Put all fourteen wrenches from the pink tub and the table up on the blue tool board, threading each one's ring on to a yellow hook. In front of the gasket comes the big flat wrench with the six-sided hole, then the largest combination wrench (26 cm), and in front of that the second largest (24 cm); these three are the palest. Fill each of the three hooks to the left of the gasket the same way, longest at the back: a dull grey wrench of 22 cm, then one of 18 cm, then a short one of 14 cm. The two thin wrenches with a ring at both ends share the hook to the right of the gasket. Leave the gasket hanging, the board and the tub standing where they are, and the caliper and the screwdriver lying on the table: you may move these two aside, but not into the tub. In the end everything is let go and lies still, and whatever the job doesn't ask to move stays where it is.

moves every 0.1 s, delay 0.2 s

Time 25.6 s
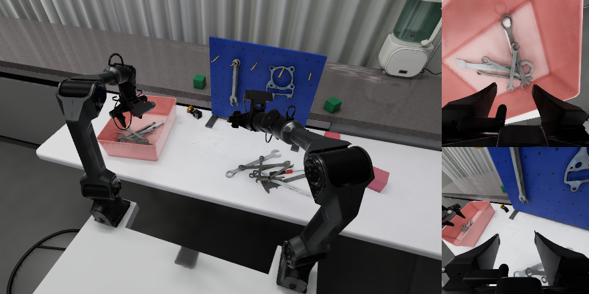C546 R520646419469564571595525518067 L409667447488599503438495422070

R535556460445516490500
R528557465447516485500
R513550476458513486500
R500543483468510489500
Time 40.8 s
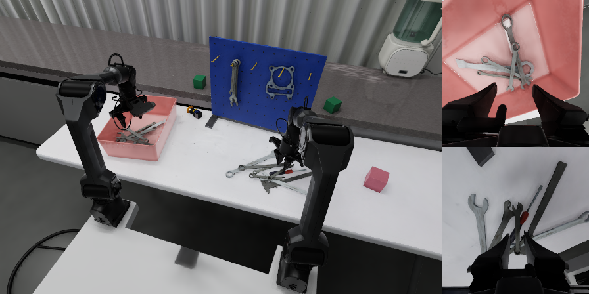C546 R556685401495600496562500422025 L409667447488599503438495422070

R503510499
R503504501
R503501502
R503500502
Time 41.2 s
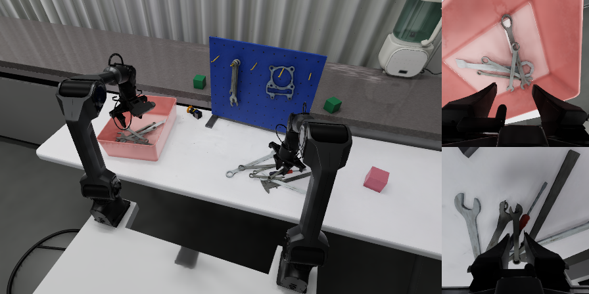C546 R556689401495600496562500421025 L409667447488599503438495422070

R503500502
R503500502
R503500502
hold
hold
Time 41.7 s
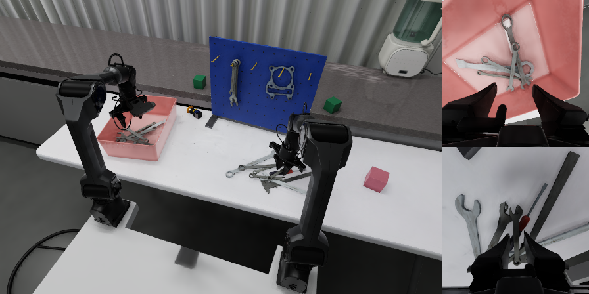C546 R557689401495600496561500421025 L409667447488599503438495422070

hold
hold
R500500500500500500475
R500500500500500500475
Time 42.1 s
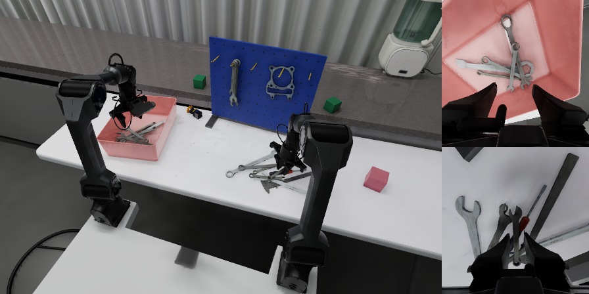C546 R557689401495600497561501421025 L409667447488599503438495422070

R500500500500500500489
R500500500500500500490
R500500500499500500490
R500500500499500500490
R499494498
R499489497498500500490
R492477499500501499490
R485465501502501498490
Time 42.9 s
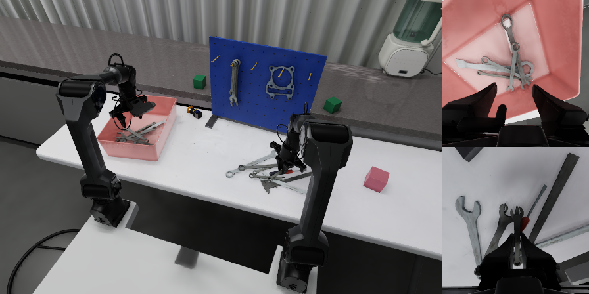C546 R557689401495600496561500421011 L409667447488599503438495422070

R462459504506501498490
R442459506507500497490
R426469505506498497490
R419478505505498498490
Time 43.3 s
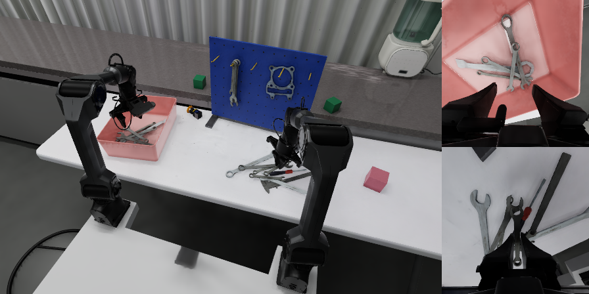C546 R547679402496600500561502420011 L409667447488599503438495422070

R417489505504498498490
R417497505503499498490
R419509506502501497490
R421516507501503497490
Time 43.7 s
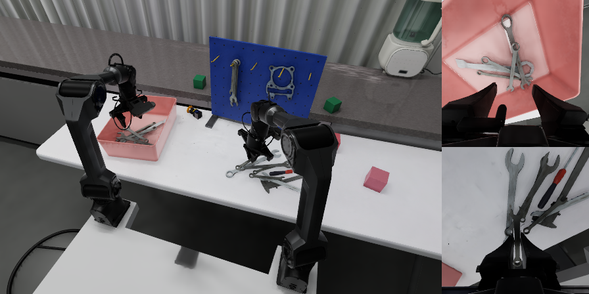C546 R520675404497600504563505423011 L409667447488599503438495422070

R438524507501504498490
R454529505501504498490
R475526504502502498490
R488520505503501499490
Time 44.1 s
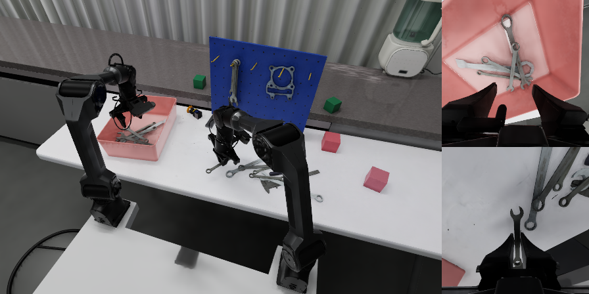C546 R498685403500600501562501421011 L409667447488599503438495422070

R495511504503500500490
R499508502502500499490
R500503500
hold
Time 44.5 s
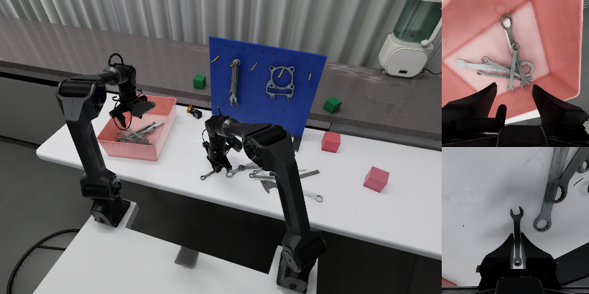C546 R495692404501600501561501421011 L409667447488599503438495422070

hold
hold
R500500500501500499516 L508513498498498496471
R501500500501500499516 L515526497496496492471
R501500500501500499512 L517538494494496491470
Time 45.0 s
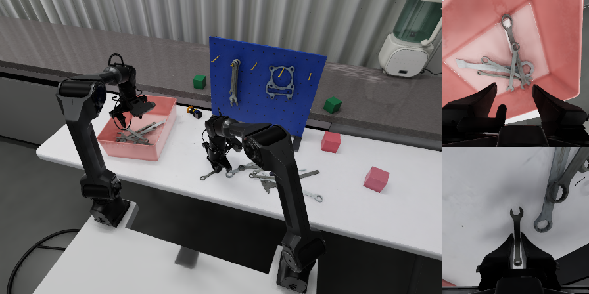C546 R495693404501600501561501420013 L409667446488599503438495422058

R500498500 L514543493493496492485
R501483498500497500500 L508538494495497495493
R503468497499495499500 L505532497498498497500
R506459498500479500508 L503525496498498498500
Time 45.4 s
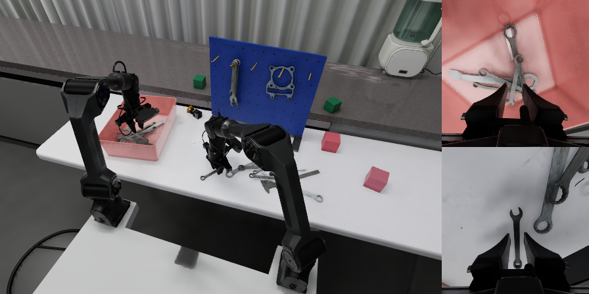C546 R495693404502600502560500420025 L413679444496600496441495420029

R508453500502464500508 L502520495497499499500
R512459502502451501511 L502513495497499499500
R518465503502446500508 L502507496
R523473503501444499512 L502503497
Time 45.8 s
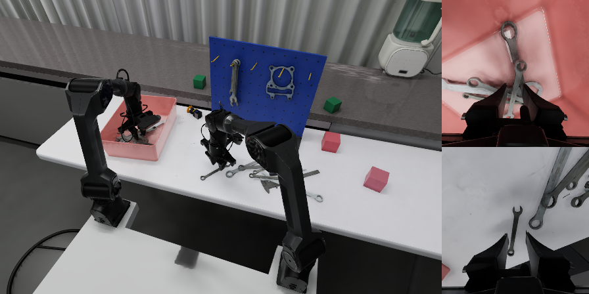C546 R497682403501600503583501444036 L414686444497600495441494419029

R526478501500443498509 L502502497
R528484500499443497512 L502502497
R529487499498443497508 L501502498
R530489499497443498512 L501501498
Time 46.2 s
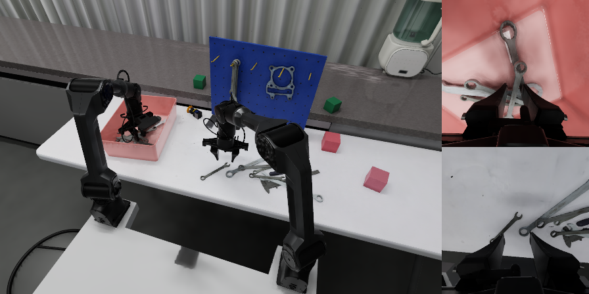C546 R505676405501600505600499503052 L414686443497600494441494419029

R530490499497443498508
R530492499497443499511
R529493499496443499507
R529493498496443499500
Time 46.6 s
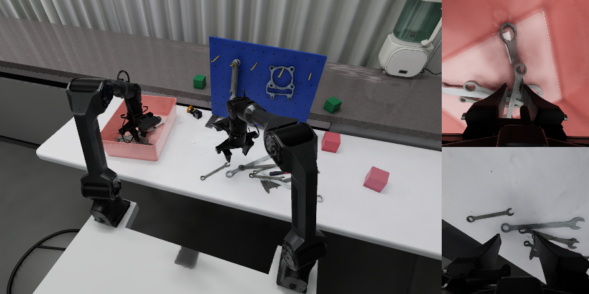C546 R516674406502600503578496562066 L414687443498600494442494419029

R529493498496443500500
R527492498497446501500
R526491498497448501500
R520491497497459501500
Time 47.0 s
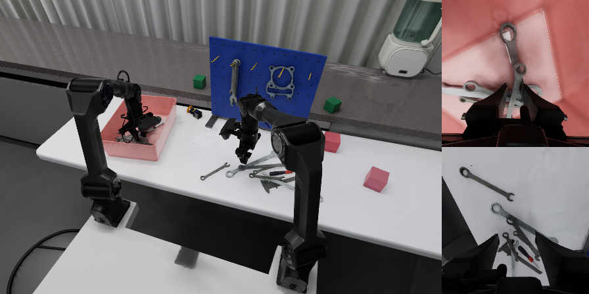C546 R526673408503600502526497596069 L414687443498600494442494419029

R515492497497469501500
R507494496497483502500
R502495496498492502500
R500495496498498503500
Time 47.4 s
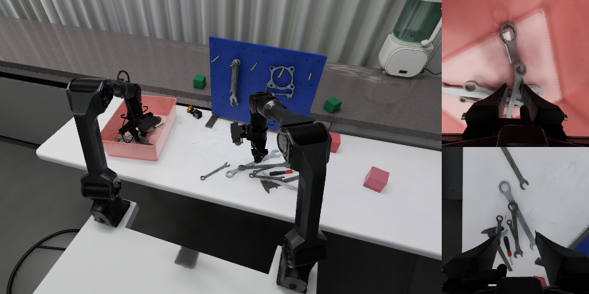C546 R532672409503600502487499599069 L414687443498600494442494419029

R499496496498500503500
R499496496498501502500
R499497495498501502500
R499497496
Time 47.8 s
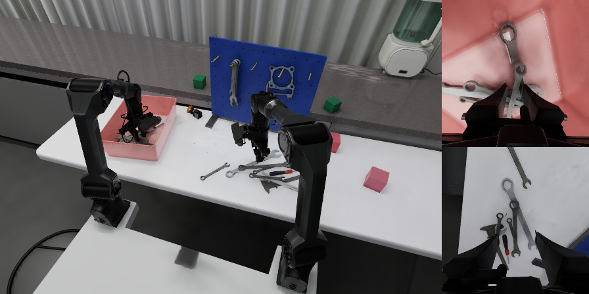C546 R532672409502600502485499599069 L414687443498600494442494419029

R499498498
hold
hold
hold
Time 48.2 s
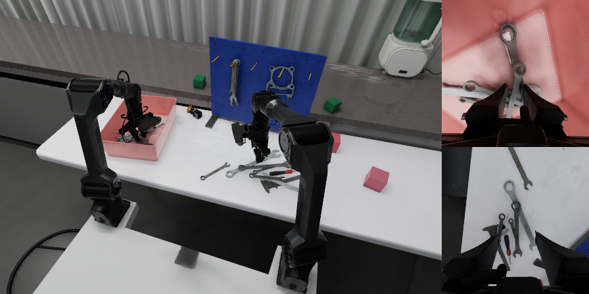C546 R532671408501600500486500599069 L414687443498600494442493419029

hold
R499512503502500501473
R498525505503500501473
R499538505503500502470
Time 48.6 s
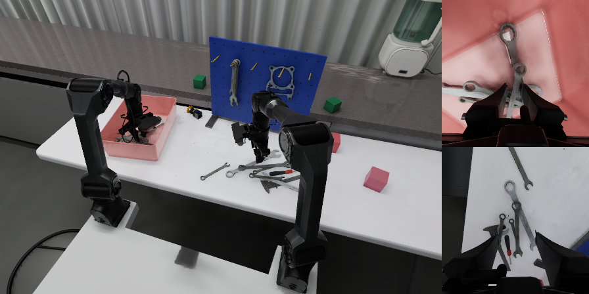C546 R531671407501600500486500599057 L414687443498600494442493419029

R499545505503500501483
R500543503502500501492
R499536503
R500528501500500500500
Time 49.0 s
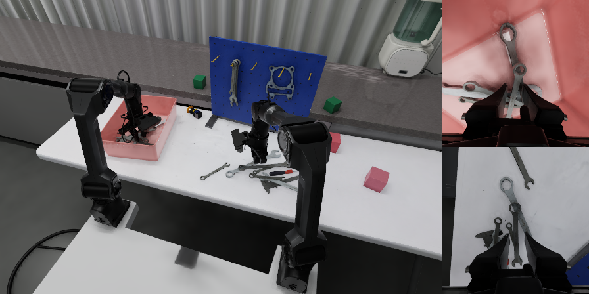C546 R531682408499600503486497599027 L414687443498600494442493419029

R500523498499500500500
R501516498
R500511499
R500508500
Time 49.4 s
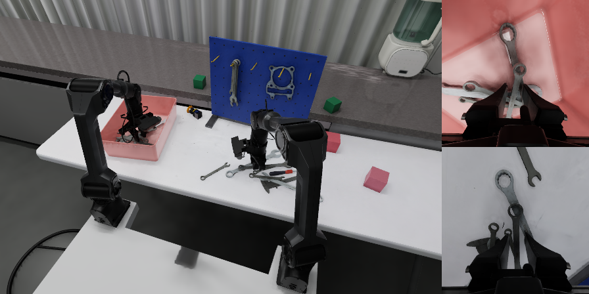C546 R531689408499600502486498599027 L414687443498600494442493419029

R500507500
R500506500
R500506499
R500505499
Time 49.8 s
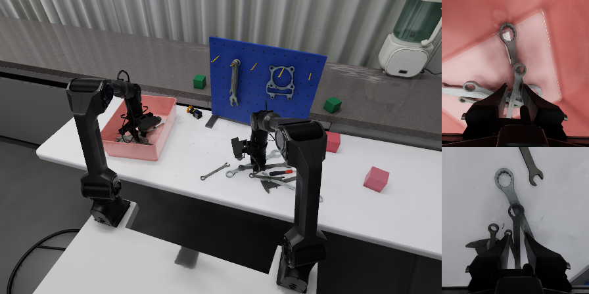C546 R531689408499600502486498599027 L414687443498600494442493419029

R500503499
hold
hold
hold
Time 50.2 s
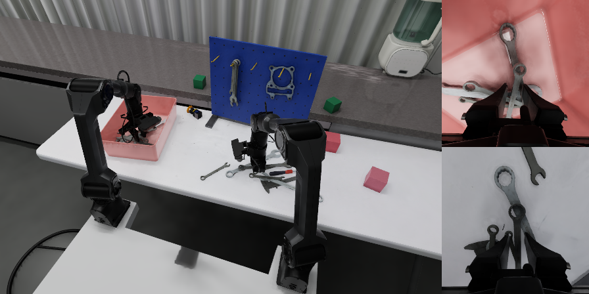C546 R531691408499600502486498599027 L414687443498600494442493419029

R500500500500500500473
R500500500500500500473
R500500500499500500487
R500500500500500500487
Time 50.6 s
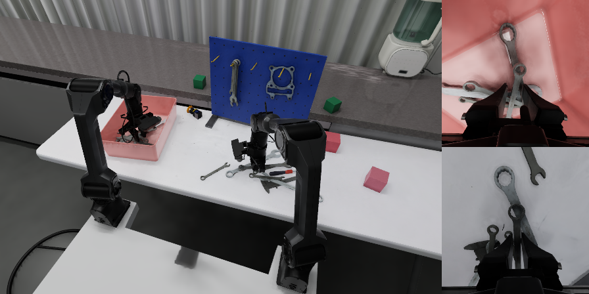C546 R531691408499600502486498599014 L414687443498600494442493419029

R500500500500500500487
R499495499
R499489499
R497475501505505505490
R494462504510510510490
R495449508520520516490
R497444510527528521490
R498439515534534525490
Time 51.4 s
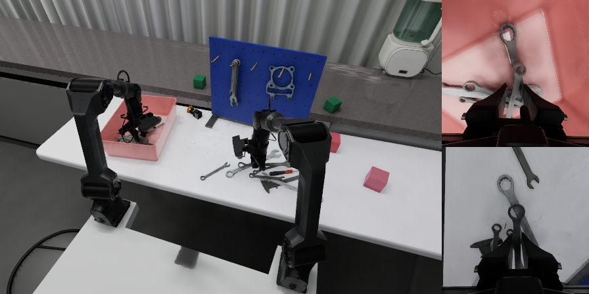C546 R531683407492599508494491599014 L414687443498600494442493419029

R497436519538537527490
R496433527540539529490
R496430533541540531490
R496429543540542532490
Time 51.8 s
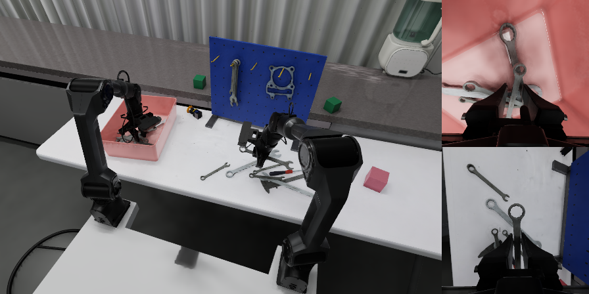C546 R530666408477586546535463586014 L414687443498600494442493419029

R495428550540542533490
R492428557539544534490
R493428559539545534490
R497431558537547533490
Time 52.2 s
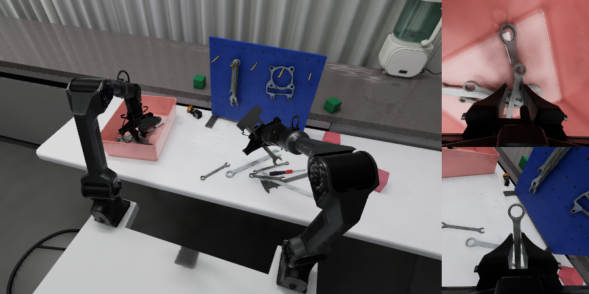C546 R526649420481555582579459546014 L414687443498600494442493419029

R499430555537548532490
R498432547534541528490
R496435538531534524490
R504446532524522514490
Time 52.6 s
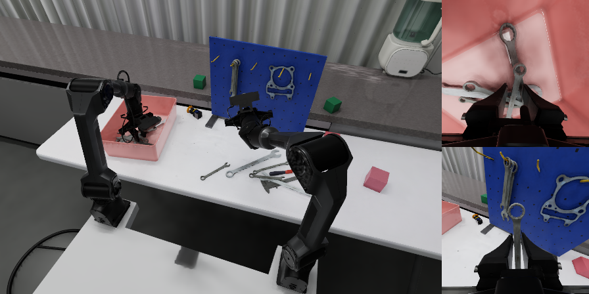C546 R521637437512527596598484492014 L414687443498600494442493419029

R513454529519515506490
R514460519514508500490
R512462510512505498490
R508462504512504498490
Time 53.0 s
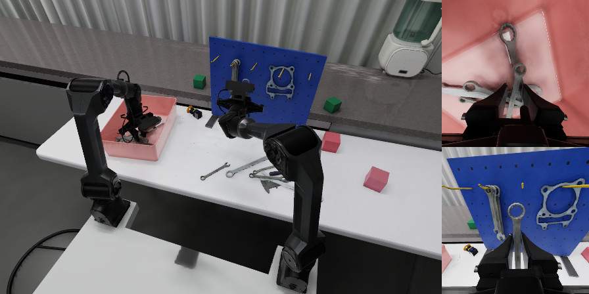C546 R521633447527519595596499473014 L414687443498600494442493419029

R506462502512503498490
R505463501512503497490
R506462501512503497490
R504467501510502497490
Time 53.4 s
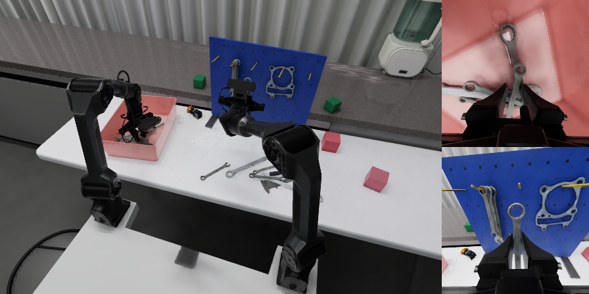C546 R522632448528518594596500472014 L414687443498600494442493419029

R502475500508501498490
R501484499505500499490
R500492499
R499497499
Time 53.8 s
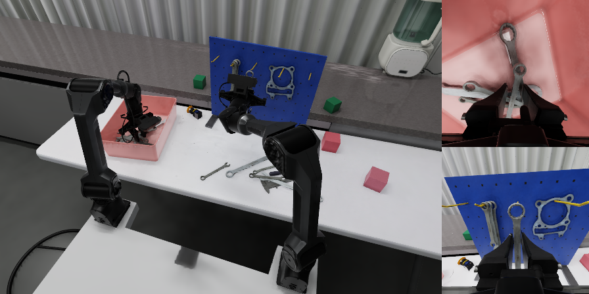C546 R524625448530509595595500470014 L414687443498600494442493419029

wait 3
R500504507
R500507514500501500490
R502507518500502500490
R505509519500503500490
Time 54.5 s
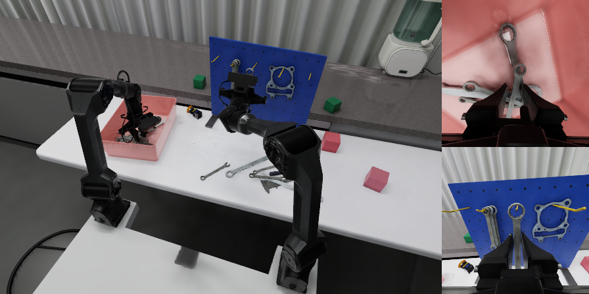C546 R523623449530508595595501470014 L414687443498600494442493419029

R507510518500503500490
R508509518500503500490
R510508520500504499490
R512506522500504498490
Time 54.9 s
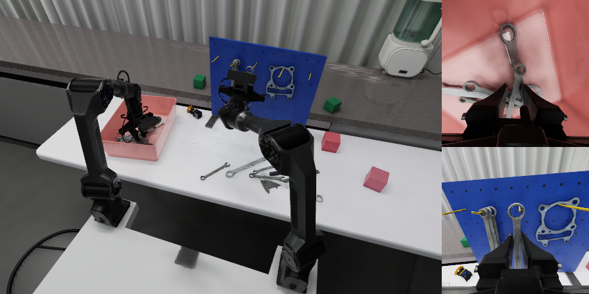C546 R524625455533507594594502467014 L414687443498600494442493419029

R513504523501504497490
R514503523501504497490
R514504520501504498490
R513503518500504498490
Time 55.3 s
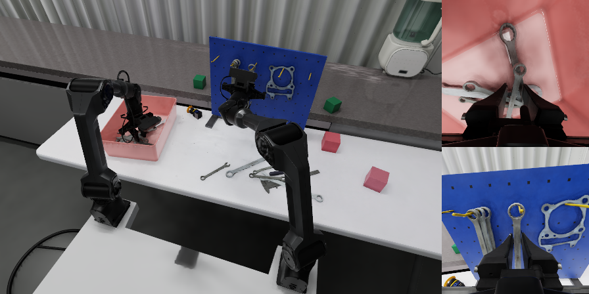C546 R527626462537505593593502463014 L414687443498600494442493419029

R509502511
R506501506
R504501502
R503500501
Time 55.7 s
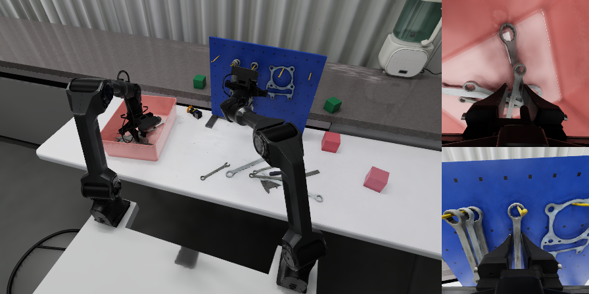C546 R529627466539503592592500461014 L414687443498600494442493419029

R503500501
R503500501
R503500501
R502500500
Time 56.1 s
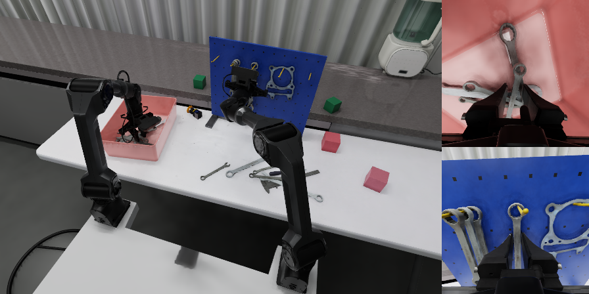C546 R530627467540503592592500460014 L414687443498600494442493419029

hold
hold
hold
R499500500500499500516 L500500500500500500472
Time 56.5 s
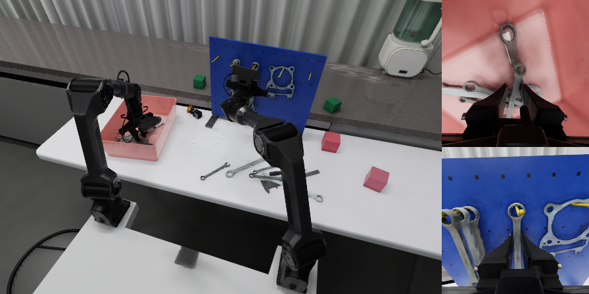C546 R530627467540504591592500460014 L414687443498600494442493419029

R499500500500499500516 L500500500500500500472
R499500500500499500513 L500500500500500500486
L499500500500499500489
L499500500500500500490
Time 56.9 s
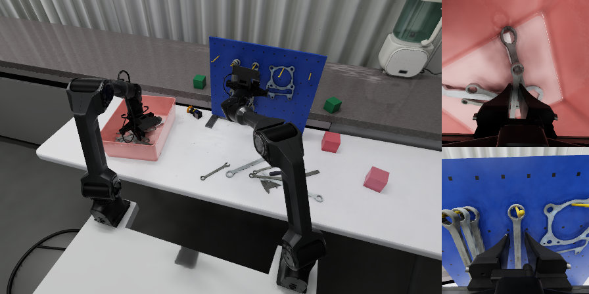C546 R530627467540503591592500460029 L415687443498600494441494419012

R499502500 L499500500500500500490
R499503500
R499503500
R500503500
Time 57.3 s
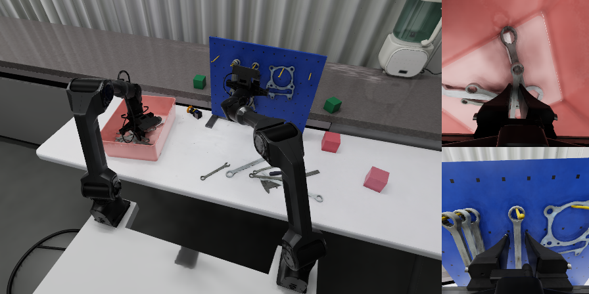C546 R530626467540503592592500460029 L415687443498600494441494419012

R493502487499499500500 L499494498
R485502474499498499500 L499488496498499500490
R481503467497494497500 L505474495
R479503467496491496500 L512462496
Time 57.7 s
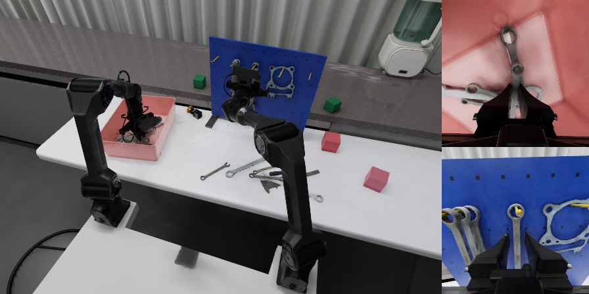C546 R530628464539505592592499461029 L414686442498600493441493419012

R485505470493487493505 L521452503508497496490
R488508472491485490505 L529448507515495492490
R493517464484477485510 L536446507524489485490
R499525455478470480508 L540445504529483479490
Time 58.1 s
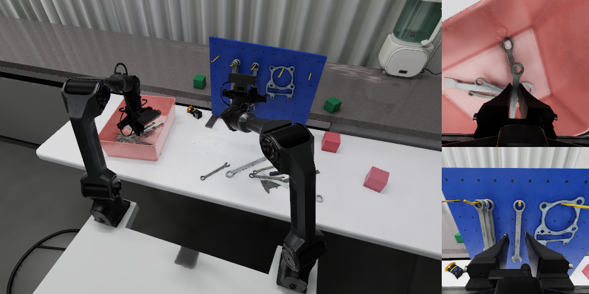C546 R524628453526509596596490475033 L418673441500600497445497417012

R508536443472465475515 L549443503534479472490
R513544435469463472511 L556441505537477467490
R518550433466464471516 L566440506536477462490
R521553434464465470511 L571439506534478459490
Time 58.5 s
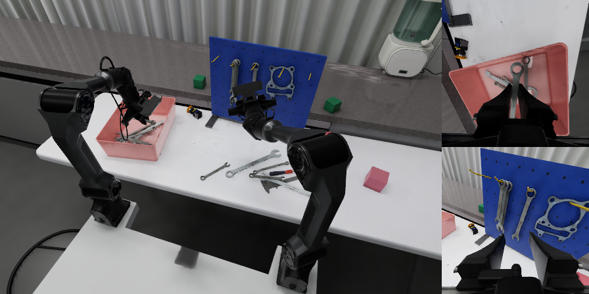C546 R526634434493532595592466518051 L430656439521593529467535412012

R523556439461468470514 L576440507527480456490
R524560443458471471509 L577440509522482454490
R523559450456473473500 L579442510515483454490
R519554456455474476500 L578443511511482454490
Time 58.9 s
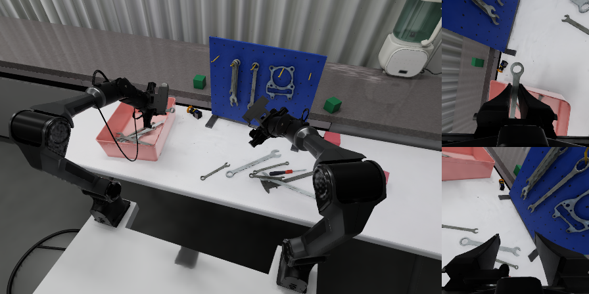C546 R535649412480571567557453567070 L454640435548567557505563422012

R512552463455475478500 L578447511505480455490
R507553466454476479500 L578452513501479456490
R497546475462481486500 L578456515497476458490
R489540481469486492500 L577457517494473459490
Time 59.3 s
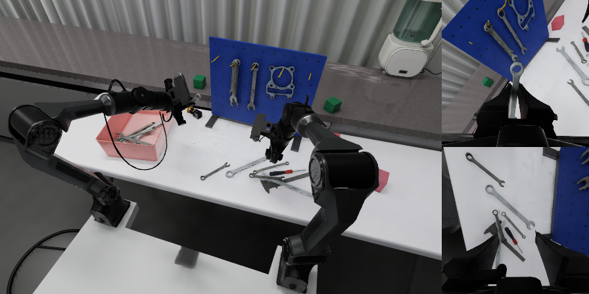C546 R544660399495596526522475594070 L481629434563541566542553426012

R485530486479492499500 L575463519493469460490
R485522488485496502500 L573469521492466461490
R486518489488498504500 L562475522494470468490
R486516489489499504500 L551479521496476474490
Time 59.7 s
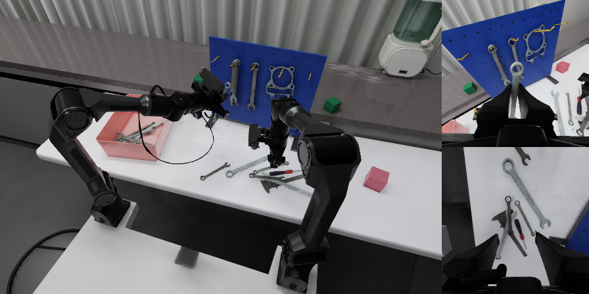C546 R544666398504599510509490599070 L509624437556527578577518439012

R486517489489500504500 L529476526502483484490
R486517488489500504500 L515472530506488491490
R488513490491500504500 L503468522509493496490
R491507493495500504500 L497466514510495498490
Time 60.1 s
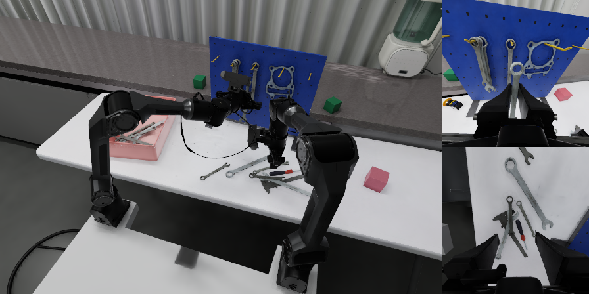C546 R544668397504600505509495600070 L524628444544526586589495455012

R494503496497500503500 L494466507510496498490
R497501498 L495466505510497498490
R499501498 L496466503510498498490
L496466503510498498490
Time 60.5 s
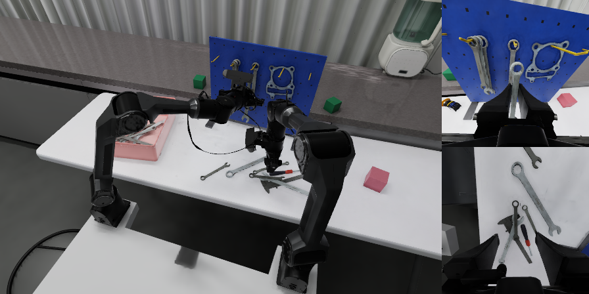C546 R541670395500600500509500600070 L523628447542525587590495458012

L496470502509498499490
L497476500507499499490
L499485499504500499490
L501493498
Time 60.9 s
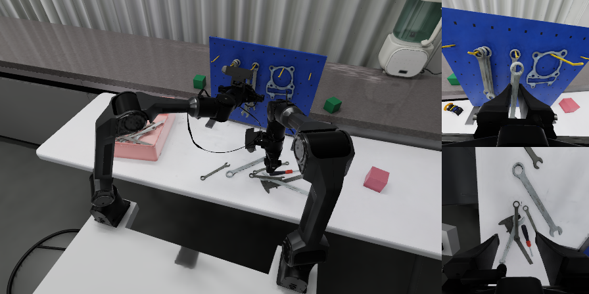C546 R541670395500600500509500600070 L522621449540519590591497460012

L502499498
hold
hold
hold
